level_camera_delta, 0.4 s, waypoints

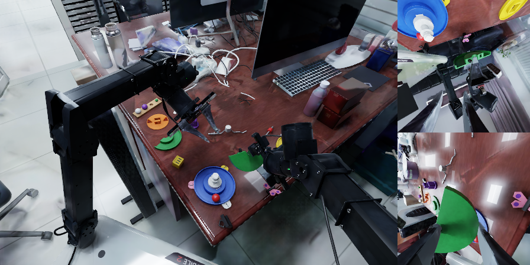R 165 515 342, -28 75 59, 52 64 -56, 55. L 34 442 378, 68 54 -50, 73 -45 51, 33. Camera 654, 0 75 66, 100 0 0

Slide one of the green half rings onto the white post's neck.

R461463491574434457459 L515487498475492482484
